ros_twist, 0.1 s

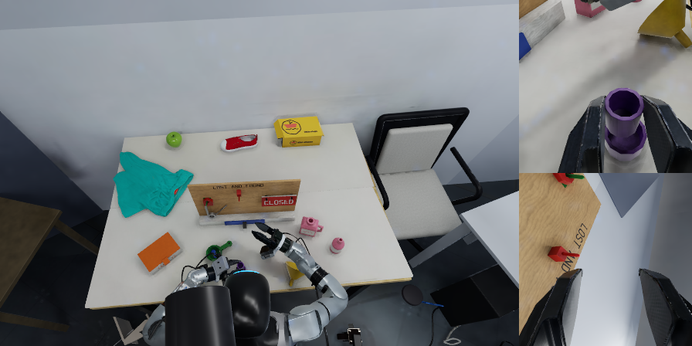R 320 -26 197, 45 83 34, -84 26 48, 43. L 229 43 67, 30 -89 -34, -95 -32 0, 26. Camera -82 -23 1177, 55 -2 -84, -5 -100 -1

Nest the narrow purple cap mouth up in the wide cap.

right_twist: {linear: {x: 0.000, y: 0.000, z: 0.000}, angular: {x: 0.00, y: 0.00, z: 0.00}}
right_gripper: {position: 0.044}
left_twist: {linear: {x: 0.000, y: 0.000, z: 0.000}, angular: {x: 0.00, y: 0.00, z: 0.00}}
left_gripper: {position: 0.015}
